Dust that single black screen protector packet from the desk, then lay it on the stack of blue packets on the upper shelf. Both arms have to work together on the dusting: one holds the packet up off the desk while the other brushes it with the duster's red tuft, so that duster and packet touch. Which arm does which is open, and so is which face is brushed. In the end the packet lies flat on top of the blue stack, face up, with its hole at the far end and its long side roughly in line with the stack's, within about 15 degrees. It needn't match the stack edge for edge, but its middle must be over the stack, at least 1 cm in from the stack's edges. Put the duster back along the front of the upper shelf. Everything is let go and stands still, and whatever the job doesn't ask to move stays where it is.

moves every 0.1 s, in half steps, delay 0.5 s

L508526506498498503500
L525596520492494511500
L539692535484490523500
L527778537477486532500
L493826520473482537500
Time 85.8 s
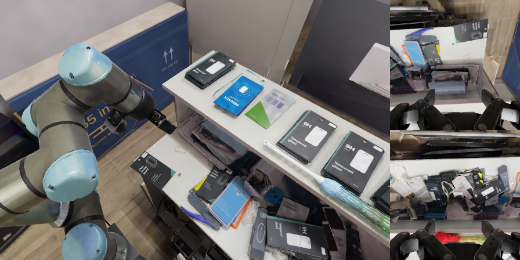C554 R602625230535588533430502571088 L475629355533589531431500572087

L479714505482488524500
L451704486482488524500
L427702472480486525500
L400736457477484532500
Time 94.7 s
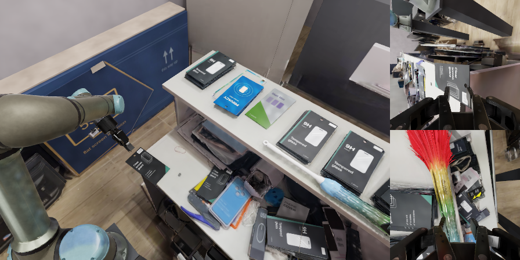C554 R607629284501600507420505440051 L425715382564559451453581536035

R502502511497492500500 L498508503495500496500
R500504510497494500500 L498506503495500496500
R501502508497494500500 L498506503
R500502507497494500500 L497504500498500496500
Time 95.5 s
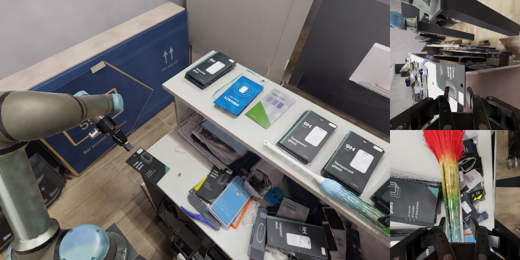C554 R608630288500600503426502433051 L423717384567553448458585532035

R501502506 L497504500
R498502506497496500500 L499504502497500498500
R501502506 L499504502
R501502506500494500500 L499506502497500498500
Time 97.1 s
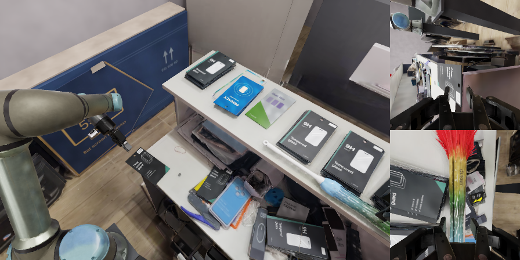C554 R608631291500600500432500427051 L422719384569547446463588529035

R498524499 L511514491476498468500
R498524499 L514512491480498473500
R500524500 L515508489484500481500
R500522500 L515506489489500485500
R500522500 L517504487491500489500
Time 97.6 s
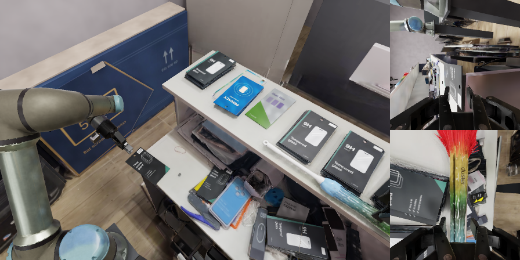C554 R608635292500600500432500427051 L424721383576525440480597515035

R498522499 L517504487494500491500
R498520499 L518502488495502494500
R498518499 L517502487495500494500
R500510500 L511500491495500496500
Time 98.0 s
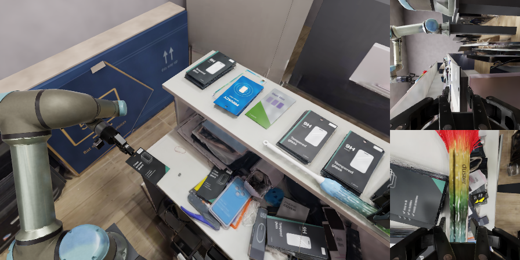C554 R608640292500600500432500427051 L426722381579507439494600504035

L505500496
hold
hold
R500498500500500500460 L500500500500500500465
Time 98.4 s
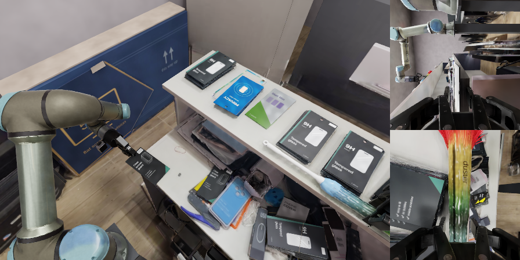C554 R608644292500600500432500427051 L429723379579501439499600501035

R500498500500500500460 L500500500500500500465
R500498500500500500460 L500500500500500500466
R500500500500500500464 L500500500500500500480
R500500500500500500464 L500500500500500500495
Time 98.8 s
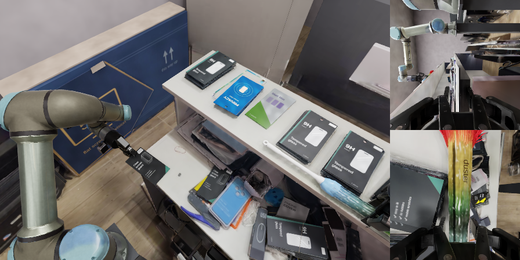C554 R608644292500600500432500427051 L430723378579500439500600500035

R500500500500500500464
hold
hold
hold
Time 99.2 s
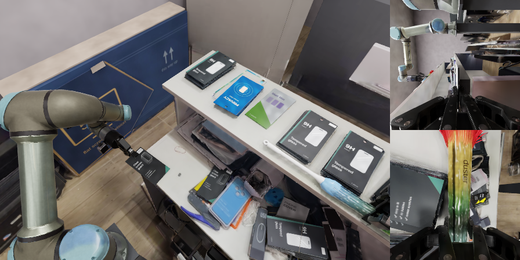C554 R608644292500600500432500427036 L430723378579500439500600500003

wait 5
R500496500
R500494500
R500482500 L500498500
R500474500 L500496500
R500468500 L500484500
R500470500 L500472500
R499470502 L498464499
R499470502 L498466499
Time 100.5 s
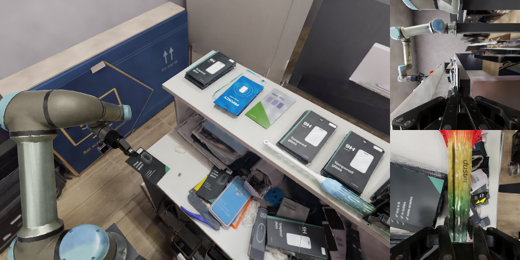C554 R608643292500600500432500427036 L430723378579500439500600500003

R499472502500502500490 L498468499
R492476504500512500490 L502468494
R484480508500520500490 L504468491
R480484510500524500490 L508468489500502500497
